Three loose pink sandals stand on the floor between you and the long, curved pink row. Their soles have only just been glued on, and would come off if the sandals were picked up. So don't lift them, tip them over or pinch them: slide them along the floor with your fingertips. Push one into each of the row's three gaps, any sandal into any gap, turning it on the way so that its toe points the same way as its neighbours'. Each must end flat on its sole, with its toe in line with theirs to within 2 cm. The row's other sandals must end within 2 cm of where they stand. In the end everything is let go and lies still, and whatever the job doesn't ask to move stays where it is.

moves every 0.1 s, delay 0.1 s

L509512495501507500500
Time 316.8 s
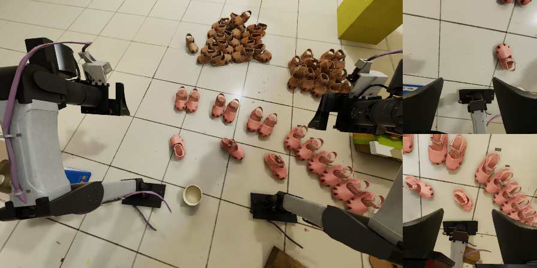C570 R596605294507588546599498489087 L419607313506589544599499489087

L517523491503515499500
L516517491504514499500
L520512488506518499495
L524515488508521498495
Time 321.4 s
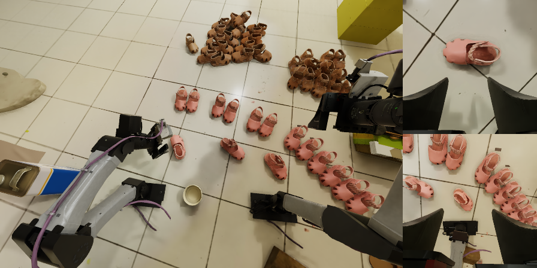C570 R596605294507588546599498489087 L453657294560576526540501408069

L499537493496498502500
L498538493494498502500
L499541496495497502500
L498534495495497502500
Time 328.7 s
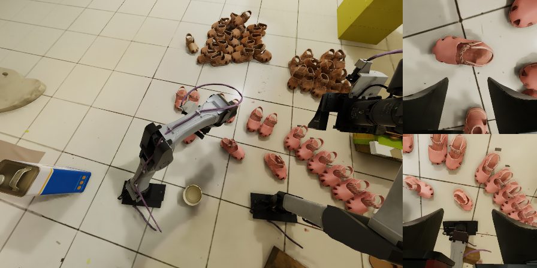C570 R596605294507588546599498489087 L491657316450581530553501585069

L495478489501525500494
L489483486500528501494
L485488484499530503494
L483491483498531505500
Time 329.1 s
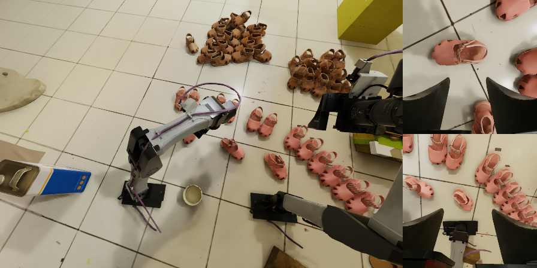C570 R596605294507588546599498489087 L490653316461581543570496571063

L483493483498531506500
L483494483499531506500
L483495483499532506495
L482495482499532507495
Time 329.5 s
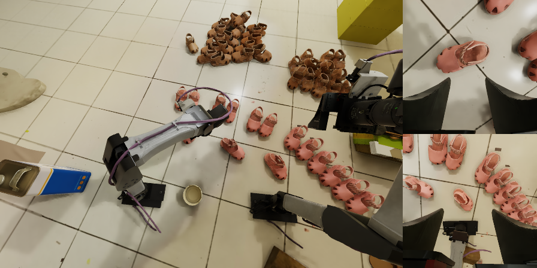C570 R596605294507588546599498489087 L486653314473580553587496549059

L482495482499532507494
L483497483499531506500
L483499483499531505495
L484501482498532505500
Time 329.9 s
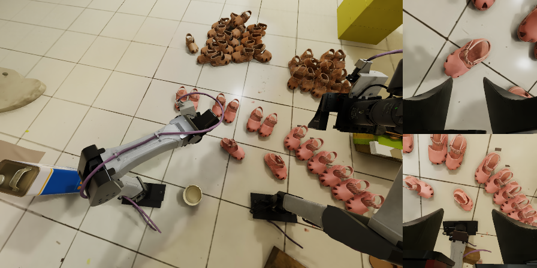C570 R596605294507588546599498489087 L483652311488578562597497523052

L483502482498532505500
L484502483498532505500
L485503482498532504495
L486504482499532503495
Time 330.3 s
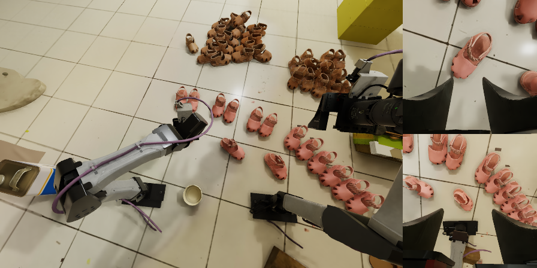C570 R596605294507588546599498489087 L478652309503577564600498497049

L487505482499533503494
L488505482499533503500
L491505482499532502500
L494506483499530501500
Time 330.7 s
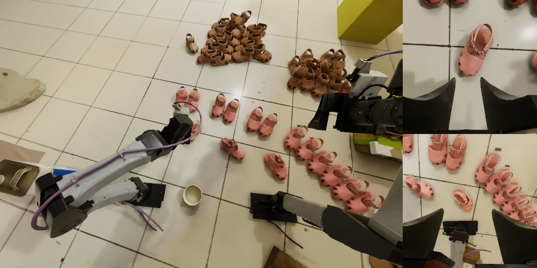C570 R596605294507589546599498489087 L473652307518576562596500471043

L496505483499527500500
L497505484499526500495
L498505484500525499495
L498504485500525498500
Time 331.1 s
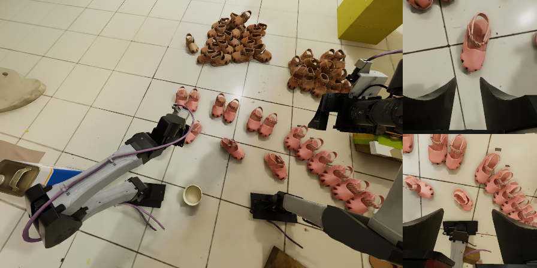C570 R596605294507589546599498489087 L471653305530577557588501453039

L500504485500520498500
L503503487500515498500
L505503488500511498500
L504503489500508498500
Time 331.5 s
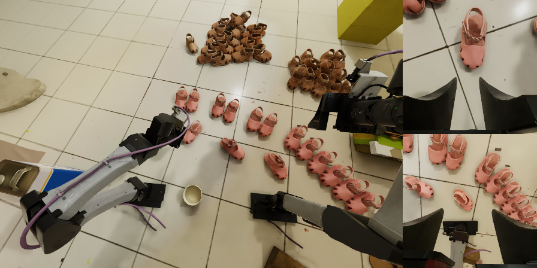C570 R596605294507589546599498489087 L470653304536577553582501443039

L503503490500506498500
L502503491500505498500
L503502493500504498500
L502501495500503498500
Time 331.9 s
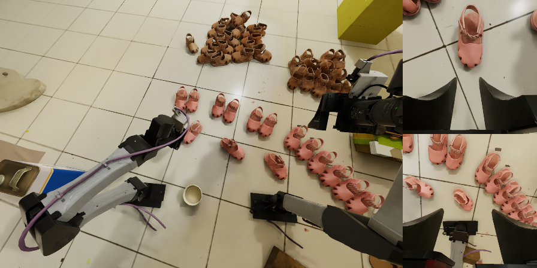C570 R596605294507589546599498489087 L470654303539576552580500440039

L502501497
L501500498
hold
hold
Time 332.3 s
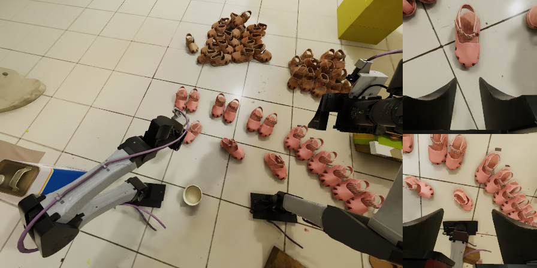C570 R596605294507589546599498489087 L470654302541576551579499439039

hold
L500515500
L500530499500501501500
L497533497
L496538496497501503500
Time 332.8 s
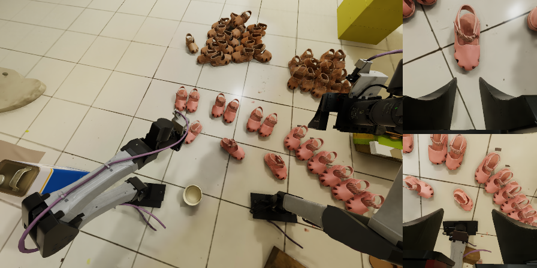C570 R596605294507589546599498489087 L470660302542574553579500438039

L498541498497501502500
L498534496497501502500
L497531496496501503500
L500526499
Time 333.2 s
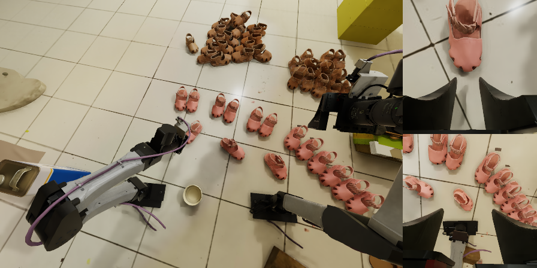C570 R596605294507589546599498489087 L471670302542574552578499437039

L504519504
L505513507497500503500
L513505511498499501500
L521498516500498500500
